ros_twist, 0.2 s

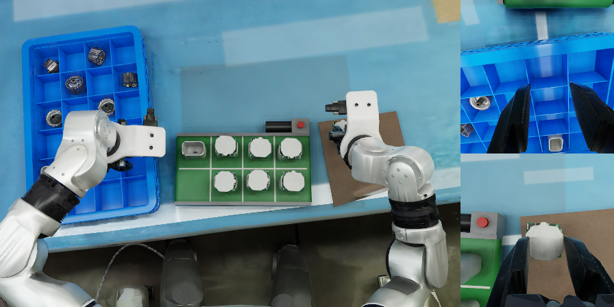R 360 -192 76, 50 3 -86, 7 -100 1, 33. L 301 199 103, 0 -7 -100, -100 -3 1, 37. Camera 159 -10 859, 19 4 -98, 2 -100 -3

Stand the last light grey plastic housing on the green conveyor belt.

right_twist: {linear: {x: -0.024, y: 0.140, z: 0.119}, angular: {x: 0.03, y: 0.03, z: 1.14}}
right_gripper: {position: 0.026}
left_twist: {linear: {x: -0.024, y: 0.157, z: 0.002}, angular: {x: 0.18, y: 0.01, z: 0.03}}
left_gripper: {position: 0.037}
